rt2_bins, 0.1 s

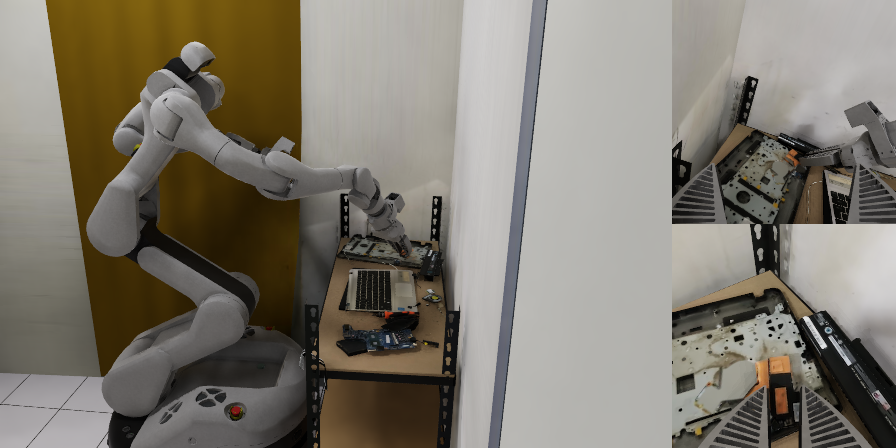R 618 170 52, 36 54 -76, 83 -56 1, 27. L 348 263 236, 93 -1 -38, 12 -94 32, 118. Camera 603 -1764 845, -10 93 -34, 99 11 0

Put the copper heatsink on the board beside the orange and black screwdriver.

0 128 128 128 128 128 128 216 128 128 128 128 128 128 3
